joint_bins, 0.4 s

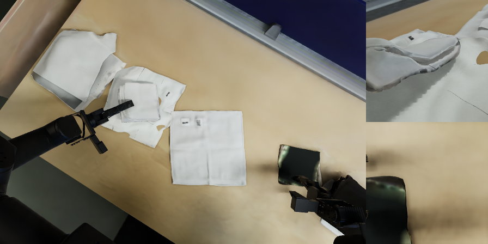R joints -39 -64 63 -102 13 8 58, 416 -248 39, 9 24 -97, 90 39 18, 49. L joints -33 87 -93 -84 -35 -4 44, 346 474 58, 79 -40 -46, -29 41 -87, 27. Camera 296 193 1015, 11 6 -99, 52 -86 0

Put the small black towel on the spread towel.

128 128 128 128 128 128 128 118 128 128 128 128 128 128 128 0
